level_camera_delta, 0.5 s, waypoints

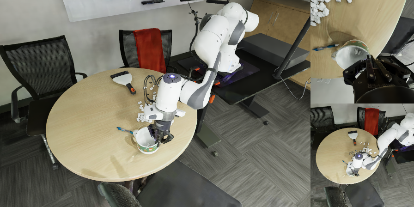R 18 701 454, -13 97 -19, 83 0 -56, 10. Camera 776, 1 69 72, 100 -1 0

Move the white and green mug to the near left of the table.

R522459518500498500490
